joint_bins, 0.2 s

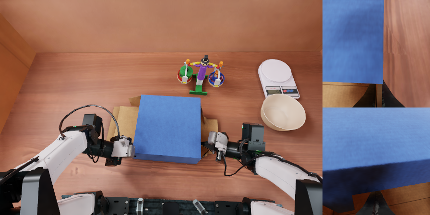R joints -1 83 18 3 -61 -62, 227 -113 79, 27 86 -43, 96 -26 7, 0. L joints 5 83 35 -49 45 101, 179 148 76, -3 -72 -70, -100 4 1, 3. Camera 49 6 752, 44 5 -90, 3 -100 -4

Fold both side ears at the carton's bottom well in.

141 125 118 157 135 153 0 128 128 128 128 128 128 0
